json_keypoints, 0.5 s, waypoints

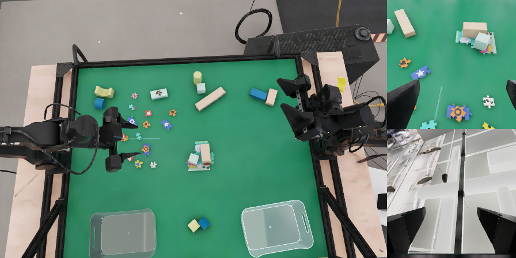R 67 -234 340, 29 81 52, -93 12 35, 80. L 26 168 133, 7 -81 -58, -100 -9 0, 80. Camera -204 -12 971, 29 0 -96, -5 -100 -1
{"right": {"points": [32.3, -330.3, 277.8, 113.9, -239.5, 322.4, 21.0, -227.8, 356.8]}, "left": {"points": [17.5, 265.1, 203.0, -23.6, 163.7, 132.9, 75.8, 172.6, 132.7]}}

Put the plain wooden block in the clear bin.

{"right": {"points": [35.3, -234.9, 304.7, 110.1, -130.0, 287.9, 16.1, -106.6, 311.8]}, "left": {"points": [17.5, 265.2, 202.8, -23.6, 163.7, 132.9, 75.8, 172.6, 132.8]}}
